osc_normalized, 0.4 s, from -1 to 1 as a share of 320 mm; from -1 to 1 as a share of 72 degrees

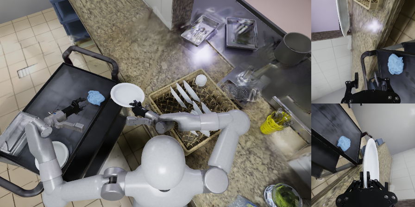R 421 168 332, 61 73 -31, 57 -13 81, 6. L 438 448 338, 74 -54 -40, -33 24 -91, 40. Camera -91 37 1308, 47 -1 -88, -2 -100 0

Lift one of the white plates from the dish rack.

[-0.132, 0.110, -0.052, -0.142, -0.187, 0.149, 1.00, 0.000, 0.000, 0.000, 0.000, 0.000, 0.000, -0.12]
